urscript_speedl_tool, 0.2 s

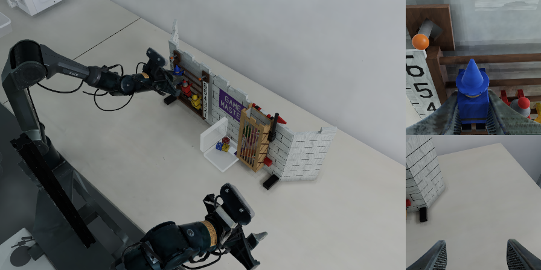R 95 717 317, 71 57 42, 50 1 -86, 55. L -94 843 886, 66 43 61, 68 0 -73, 21. Camera 1010, -1 79 61, 100 1 0

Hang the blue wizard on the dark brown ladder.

speedl(in_tool([0.000, 0.000, 0.000, 0.00, 0.00, 0.00]), a=5) # right
rq_move(113) # right
speedl(in_tool([0.002, 0.002, -0.001, 0.00, 0.00, 0.00]), a=5) # left
rq_move(255) # left
